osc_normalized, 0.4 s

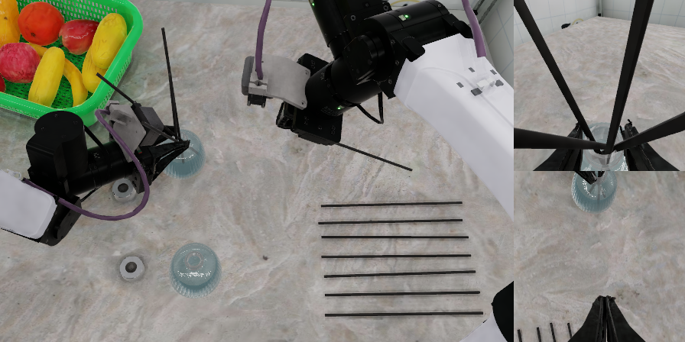R 348 -102 180, 19 37 -91, 98 -15 15, 3. L 378 54 75, 51 -84 -21, -85 -52 1, 29. Camera 4 -5 708, 45 -9 -89, -3 -100 9

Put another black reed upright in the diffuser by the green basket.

[-0.006, 0.168, 0.393, 0.414, -0.126, -0.127, 1.00, 0.000, 0.000, 0.000, 0.000, 0.000, 0.000, 0.60]
